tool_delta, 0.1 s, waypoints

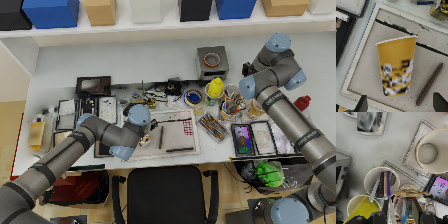R 364 978 583, -5 100 5, 45 7 -89, 36. L -116 1076 382, -7 99 13, 89 0 46, 88. Camera 1220, 0 91 42, 100 0 0

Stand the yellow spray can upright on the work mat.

R428418505493501486499 L499500500500501500500
